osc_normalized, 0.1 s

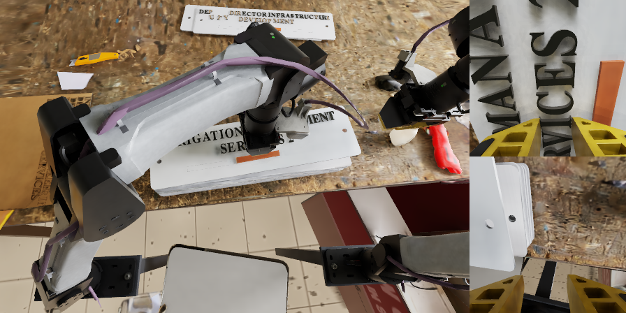R 271 -340 153, -3 19 -98, 9 -98 -19, 32. L 265 -61 102, 1 -2 -100, -99 -13 -1, 22. Camera 54 4 554, 36 -3 -93, -4 -100 2

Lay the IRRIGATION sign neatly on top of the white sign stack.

[0.000, 0.000, 0.000, 0.000, 0.000, 0.000, 0.31, 0.003, 0.001, 0.002, 0.002, 0.004, -0.001, 0.83]
